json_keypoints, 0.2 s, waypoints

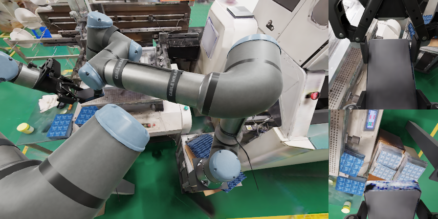R 352 261 519, -15 39 -91, -93 -36 0, 70. L 331 316 515, 20 -53 -82, -93 -36 0, 70. Camera -92 -32 998, 55 -6 -83, -7 -100 2
{"right": {"points": [370.7, 214.0, 628.0, 394.3, 276.9, 518.9, 310.6, 244.4, 519.0]}, "left": {"points": [306.3, 380.2, 613.6, 288.8, 300.2, 515.0, 372.6, 332.5, 514.8]}}

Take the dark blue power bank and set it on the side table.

{"right": {"points": [370.7, 214.0, 628.0, 375.3, 269.5, 519.0, 329.6, 251.8, 519.0]}, "left": {"points": [306.3, 380.2, 613.5, 307.3, 307.3, 514.9, 354.2, 325.4, 514.8]}}
